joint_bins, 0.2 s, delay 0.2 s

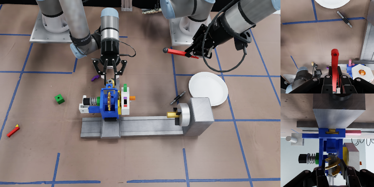R joints 127 -48 135 -252 -123 188, 447 -57 131, 97 4 -25, -5 100 -2, 35. L joints -75 -80 -110 -93 65 -67, 405 226 266, -11 -47 -88, 99 -9 -7, 12. Camera 869 17 792, -49 6 -87, 2 100 5

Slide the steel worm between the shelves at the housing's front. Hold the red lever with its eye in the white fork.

126 127 128 129 131 128 1 128 128 128 128 128 128 0
